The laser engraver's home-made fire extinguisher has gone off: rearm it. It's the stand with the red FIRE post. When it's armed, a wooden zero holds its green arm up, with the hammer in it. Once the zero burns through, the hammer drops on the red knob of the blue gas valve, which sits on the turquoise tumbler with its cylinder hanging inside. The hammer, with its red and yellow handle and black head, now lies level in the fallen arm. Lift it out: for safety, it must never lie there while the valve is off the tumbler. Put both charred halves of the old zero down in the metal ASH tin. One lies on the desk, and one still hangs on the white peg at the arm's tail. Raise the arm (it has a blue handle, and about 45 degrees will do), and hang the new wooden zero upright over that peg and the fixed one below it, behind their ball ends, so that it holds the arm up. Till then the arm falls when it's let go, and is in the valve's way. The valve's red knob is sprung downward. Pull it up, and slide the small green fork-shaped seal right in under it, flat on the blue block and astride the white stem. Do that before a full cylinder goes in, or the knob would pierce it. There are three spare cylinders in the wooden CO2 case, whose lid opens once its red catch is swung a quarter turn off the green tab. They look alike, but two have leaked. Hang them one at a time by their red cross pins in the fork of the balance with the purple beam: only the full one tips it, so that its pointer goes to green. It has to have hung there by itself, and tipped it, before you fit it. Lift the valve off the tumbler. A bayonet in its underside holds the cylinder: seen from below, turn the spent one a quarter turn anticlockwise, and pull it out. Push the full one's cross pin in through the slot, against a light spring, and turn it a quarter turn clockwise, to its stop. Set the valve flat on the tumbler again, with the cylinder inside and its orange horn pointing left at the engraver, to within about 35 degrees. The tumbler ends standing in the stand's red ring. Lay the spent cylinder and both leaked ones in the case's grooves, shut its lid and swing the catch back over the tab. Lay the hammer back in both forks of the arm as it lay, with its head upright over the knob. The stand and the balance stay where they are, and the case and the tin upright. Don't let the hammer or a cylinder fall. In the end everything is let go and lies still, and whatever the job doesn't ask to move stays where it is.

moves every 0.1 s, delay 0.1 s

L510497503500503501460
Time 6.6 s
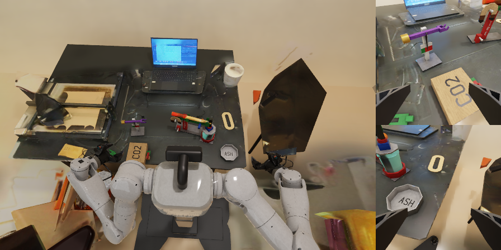C560 R606776353476560576595498531089e595704237 L401773366537560571589499454090e425754261

L519494506499506502460
L536488512498512504465e475487497
L549484516498516505484e464483500
L557483515497519507495
L558482517498519507500
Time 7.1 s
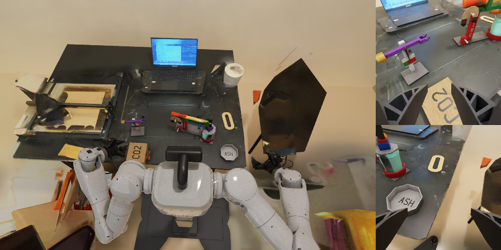C560 R606776353476560576595498531089e595704237 L417768372546564562580502440042e416750263

L559481519499519507500
L559481520499520507500e448478546
L559482520499520507500e447472557
L558487518498520508500
L557488520499520508500
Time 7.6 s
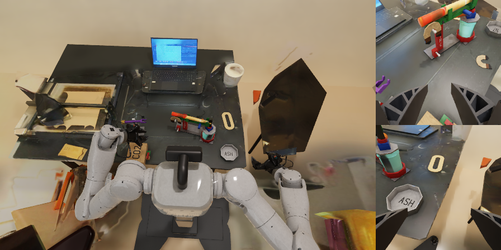C560 R606776353476560576595498531089e595704237 L447760382556572541555505417042e394742284

L555487522500519507500
L555488522500518507500
L555488523501518506500e511478581
L556489524501519506500e523478578
L557490525501519506500
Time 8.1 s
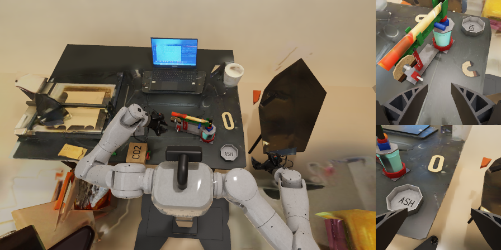C560 R606776353476560576595498531089e595704237 L476758391558580517524504403042e391733323

L561492525501519506500
L563495523500519506500
L562497521499519505500
L560498520499518505500e559467547
L550499517499514505500e552466535
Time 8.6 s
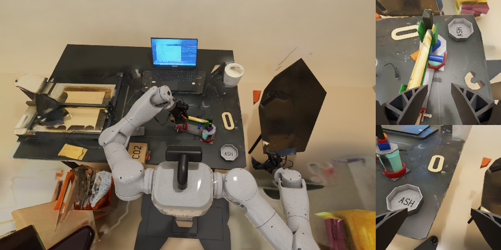C560 R606776353476560576595498531089e595704237 L505758403551586496489502401042e414724355

L539498516500512505500
L528498510500508503500
L520499506500505502500
L509500503500503501500e510487505
L503500501e501490503
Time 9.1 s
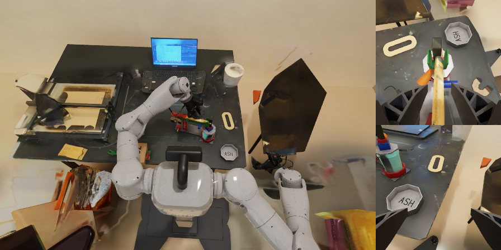C560 R606776353476560576595498531089e595704237 L521758409545588487473499404042e432714366

L498500502
L499500502
hold
hold
hold
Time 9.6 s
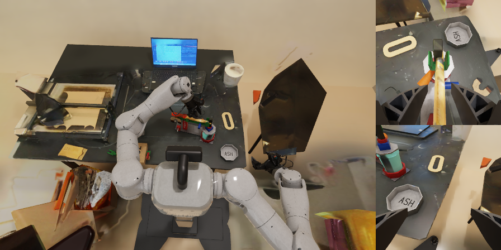C560 R606776353476560576595498531089e595704237 L521758409545588487473499404042e433712366

hold
L504508498
L508517496
L512525493
L513528493e506506499
L511522494e504501500
L506515497
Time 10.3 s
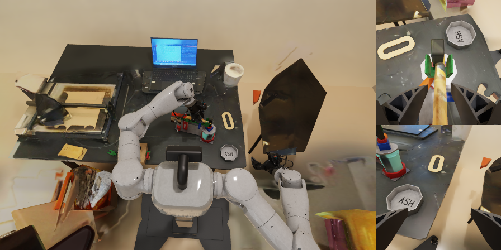C560 R606776353476560576595498531089e595704237 L526768407545588487473499404042e435715366

L503506499
L501503499
hold
hold
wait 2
L500501499500500500460
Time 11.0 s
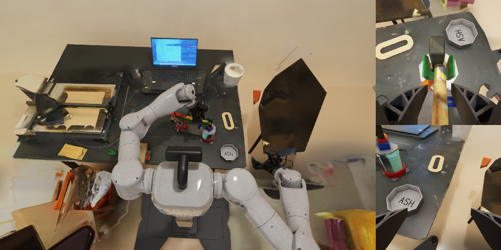C560 R606776353476560576595498531089e595704237 L527770407545588487473499404042e436715366

L500500500500500500460
L500500500500500500473
L500500500500500500484
L500500500500500500484
L500500500500500500484
L500490500
L500479500
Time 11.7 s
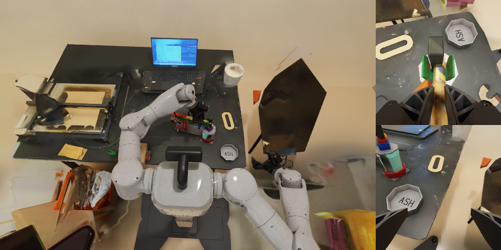C560 R606776353476560576595498531089e595704237 L527770407545588487473499404017e436714366

L500464501
L500454502
R493503501495499498500 L499458505
R486505503490499497500 L499466505501498499490e495473504
R471507507483497495500 L493483512501493499490e488482501
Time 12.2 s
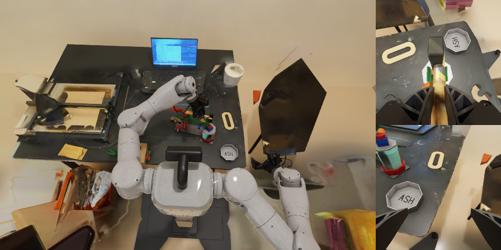C560 R604777353478565573595498530089e596703239 L527754406545588486473498404017e435708368

R461510508478496493500 L484494521502490499490
R449509512481494494500 L473507532501483498490
R444511513485495495500 L468513540501477497490
R443513513490496497500 L462519544500474496490
R444512513494496499500 L462522543500474496490
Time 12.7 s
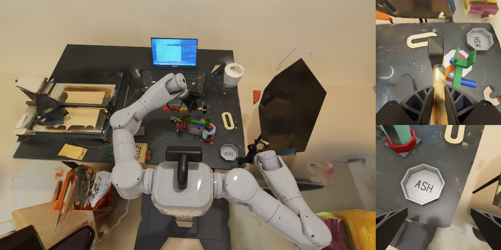C560 R584784356485587547594498534089e608703254 L516756421549587502502502400017e427708366

R448513511495497500500e527501552 L463528542500475496490
R449513510496497500500e527492564 L465532540500476496490
R450514508495497499500 L467538537500477497490
R451514507494497498500 L469541535500479497490
R451514508495496497500 L471544532499480496490
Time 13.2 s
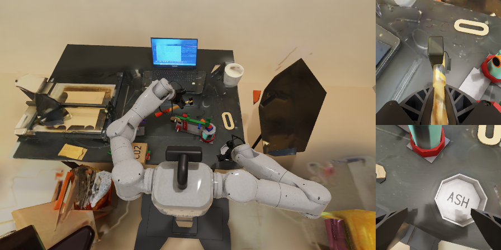C560 R559790361486591539594500534089e618702286 L497771443548584527544503410017e422721360

R451515509495496497500 L474545531499480496490
R447517508494496497500 L476544530499481497490
R444517511494496497500 L478541529500482497490
R443517512494496498500 L484537522500487497490
R443516513495497499500 L490535514500491497490
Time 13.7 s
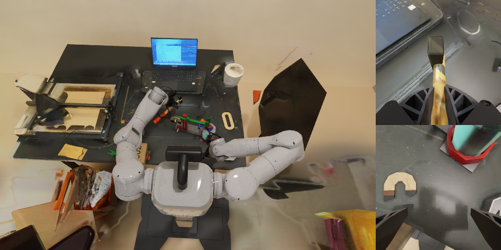C560 R532798365489595529593500537089e606696334 L482794459540581542572501430017e428731357

R453513511496498499500 L496530507500495498490
R463510508497499499500 L501527502
R473508506 L503518500
R478507505498499499500 L502511500
R488504503 L502503502
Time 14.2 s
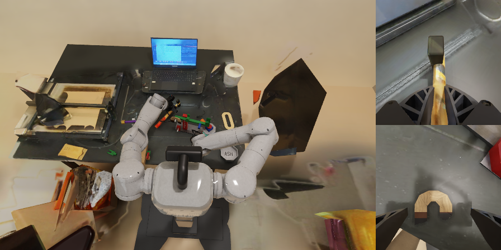C560 R513804369490597523592500539089e588701352 L480808461539581545576500435017e435734357

R495501502
hold
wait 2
R500510500
R500519500
R501522499
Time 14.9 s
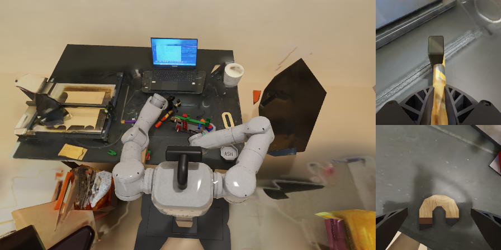C560 R510807369490597522592500539089e584703354 L480808462539580545576500435017e436733358

R501520499
R500516500
R500513499
R500507500
R501503500
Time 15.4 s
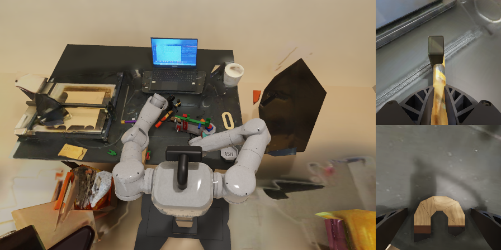C560 R511815369491597522592500539089e582708355 L480808462539580545576500435017e436733358

hold
hold
hold
R500501500501500501460 L500500499500500500525
R500500500500500501460 L500500499500500500525
R501500498499500500460 L500499500500500500520
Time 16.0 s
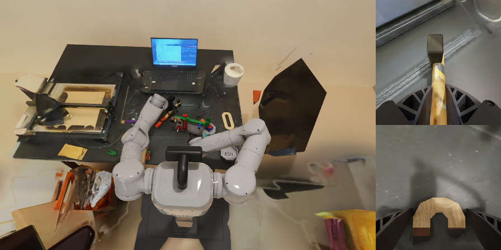C560 R510816370490597523592500539072e582708355 L481809461539581545576500435029e436734358

R501500498500500500460 L499496503
R500500499500501500460 L499496504
R501500499500500500460 L499495504
L501494504
R500490499 L497486499
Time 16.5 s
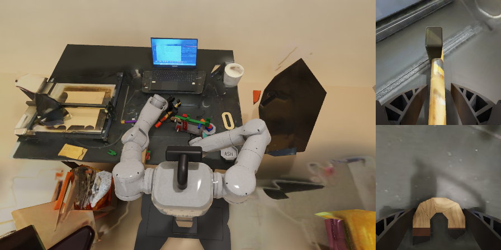C560 R511816369490597523592500539069e583708354 L480810460539581544576499435041e435734357

R501481499 L492477494
R507475501 L485470491
R514474502 L481467489
R529482503500501500490 L485473492
R540489503 L489481496
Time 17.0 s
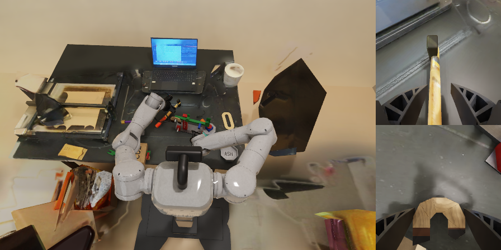C560 R515807369490597522592501540069e589702351 L476799455539581544576499434041e424736352

R554494502500502499490 L494489499
R560495502 L497493503
R562495502500503500490 L498495503
R562495502500503500490 L498495503
R559495503 L498495503
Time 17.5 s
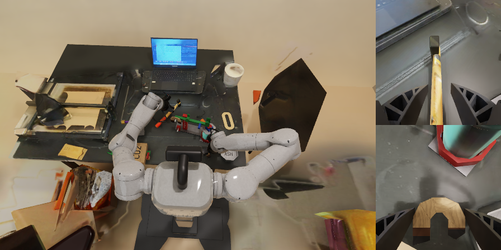C560 R542804371491597522592500539069e607696333 L475796453539581544576499434041e420736351

R557495503 L498495503
R547496503500503500490 L499495503
R538497503500503500490 L498495504e496494503
R527497503 L498495504e495493503
R521497502 L496494505
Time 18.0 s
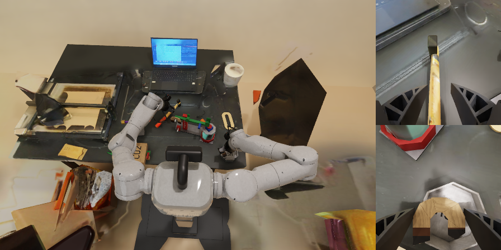C560 R566802373491597522593500537069e617695314 L475797453539581543576499435041e420736351

R510498501 L498494504
R504499501 L499494504
L499494504
L498495504
L498495504
L499495503
L499494503
L499494504
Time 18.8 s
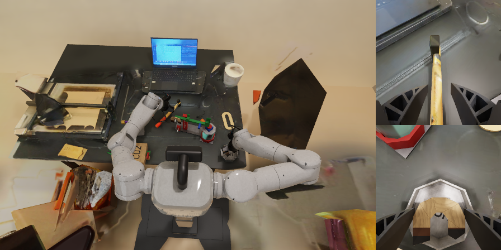C560 R570801374491597522593500537069e618696310 L474797453539581544576499435041e419735351

L498495504
L498495504
L499495503
L499495503
L499495503
L499495503
L499495503
L499496503
L499497502
L500498502
L500498502
L500498501
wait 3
